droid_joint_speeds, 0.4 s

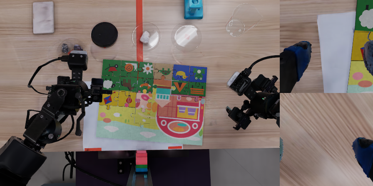R joints 27 71 -67 86 47 23 -27, 226 -266 77, 21 23 -95, 76 -64 1, 66. L joints -13 -35 39 92 -40 29 64, 273 152 72, 28 -4 -96, -8 -100 1, 49. Camera 160 3 848, 11 0 -99, -2 -100 0

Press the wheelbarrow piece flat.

[0.00, 0.00, 0.00, 0.00, 0.00, 0.00, 0.00, 0.30, 0.44, -0.29, -0.32, 0.34, -0.09, -0.05, -0.04, 0.30]
